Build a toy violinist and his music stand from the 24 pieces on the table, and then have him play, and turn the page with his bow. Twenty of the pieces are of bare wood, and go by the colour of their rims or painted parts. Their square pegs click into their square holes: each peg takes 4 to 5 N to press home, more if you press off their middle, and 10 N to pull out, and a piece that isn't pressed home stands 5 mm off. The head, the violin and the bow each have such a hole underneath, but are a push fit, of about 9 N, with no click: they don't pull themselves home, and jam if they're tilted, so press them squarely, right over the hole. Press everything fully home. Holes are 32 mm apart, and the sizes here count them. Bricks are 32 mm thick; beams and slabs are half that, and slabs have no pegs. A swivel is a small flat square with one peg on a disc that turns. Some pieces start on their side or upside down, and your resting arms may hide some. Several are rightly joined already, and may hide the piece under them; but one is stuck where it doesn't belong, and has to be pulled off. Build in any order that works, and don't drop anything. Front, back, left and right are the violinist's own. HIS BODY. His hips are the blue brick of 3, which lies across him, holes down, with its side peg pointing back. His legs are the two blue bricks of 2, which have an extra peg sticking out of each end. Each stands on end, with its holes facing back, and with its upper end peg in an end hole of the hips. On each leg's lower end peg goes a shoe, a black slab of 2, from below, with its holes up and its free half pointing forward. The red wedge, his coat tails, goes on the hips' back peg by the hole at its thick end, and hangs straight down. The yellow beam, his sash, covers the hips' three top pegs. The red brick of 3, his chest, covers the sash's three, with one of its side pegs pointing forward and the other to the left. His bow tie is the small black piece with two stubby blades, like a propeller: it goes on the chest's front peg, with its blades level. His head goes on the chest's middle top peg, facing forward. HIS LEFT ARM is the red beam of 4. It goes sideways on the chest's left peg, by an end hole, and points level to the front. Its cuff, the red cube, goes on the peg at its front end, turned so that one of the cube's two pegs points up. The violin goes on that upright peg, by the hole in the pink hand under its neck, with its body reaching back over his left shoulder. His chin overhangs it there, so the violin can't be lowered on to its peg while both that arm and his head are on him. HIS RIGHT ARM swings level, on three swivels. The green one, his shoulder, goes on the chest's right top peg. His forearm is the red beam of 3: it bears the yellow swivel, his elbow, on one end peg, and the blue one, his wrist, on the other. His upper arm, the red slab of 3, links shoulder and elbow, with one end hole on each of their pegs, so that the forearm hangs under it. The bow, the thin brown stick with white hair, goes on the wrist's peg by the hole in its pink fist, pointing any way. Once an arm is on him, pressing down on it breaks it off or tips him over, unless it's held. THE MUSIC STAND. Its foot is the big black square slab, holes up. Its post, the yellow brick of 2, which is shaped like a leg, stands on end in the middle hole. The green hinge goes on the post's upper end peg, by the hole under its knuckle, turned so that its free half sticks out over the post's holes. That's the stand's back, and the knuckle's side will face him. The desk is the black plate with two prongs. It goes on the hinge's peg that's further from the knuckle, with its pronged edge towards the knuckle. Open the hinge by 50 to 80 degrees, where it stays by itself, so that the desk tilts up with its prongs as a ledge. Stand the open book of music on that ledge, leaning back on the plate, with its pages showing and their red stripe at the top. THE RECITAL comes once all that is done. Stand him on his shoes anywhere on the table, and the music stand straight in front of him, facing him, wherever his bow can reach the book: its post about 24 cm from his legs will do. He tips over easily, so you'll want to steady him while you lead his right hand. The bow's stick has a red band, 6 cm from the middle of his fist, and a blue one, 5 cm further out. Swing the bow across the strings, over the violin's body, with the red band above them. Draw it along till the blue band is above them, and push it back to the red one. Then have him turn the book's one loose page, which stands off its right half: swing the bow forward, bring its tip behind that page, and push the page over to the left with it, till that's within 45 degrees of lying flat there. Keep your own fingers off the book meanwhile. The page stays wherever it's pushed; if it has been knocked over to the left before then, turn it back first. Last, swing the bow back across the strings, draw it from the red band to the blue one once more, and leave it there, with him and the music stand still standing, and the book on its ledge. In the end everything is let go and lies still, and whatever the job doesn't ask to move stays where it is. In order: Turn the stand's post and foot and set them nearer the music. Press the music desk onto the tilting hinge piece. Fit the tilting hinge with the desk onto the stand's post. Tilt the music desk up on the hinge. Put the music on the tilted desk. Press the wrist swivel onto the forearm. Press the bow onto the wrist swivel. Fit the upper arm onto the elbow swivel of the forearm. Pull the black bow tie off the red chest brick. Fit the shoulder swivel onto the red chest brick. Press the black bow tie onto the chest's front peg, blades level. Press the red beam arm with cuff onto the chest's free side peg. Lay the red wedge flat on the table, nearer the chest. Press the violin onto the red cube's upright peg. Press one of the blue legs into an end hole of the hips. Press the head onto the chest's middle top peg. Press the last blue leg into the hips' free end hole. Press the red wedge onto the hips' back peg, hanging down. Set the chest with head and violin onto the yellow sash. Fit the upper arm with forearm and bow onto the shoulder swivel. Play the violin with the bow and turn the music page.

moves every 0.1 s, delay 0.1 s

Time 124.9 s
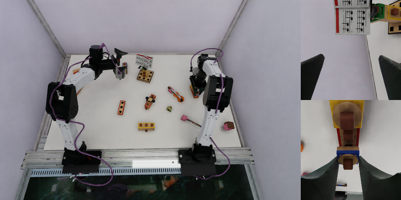C561 R579723388498600500599502517031 L470683421588530537484592464087

R499505500
R499505500
R500504501
R500504501
R500503500
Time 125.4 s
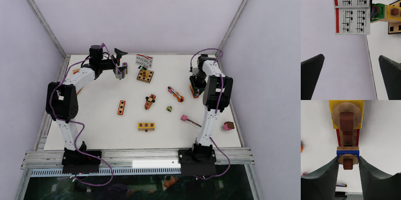C561 R579724388498600500599502517031 L470684421588530537484592464087

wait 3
R500502500
R500504500
R499510499
R499515498498500501490
R498519497497500501490
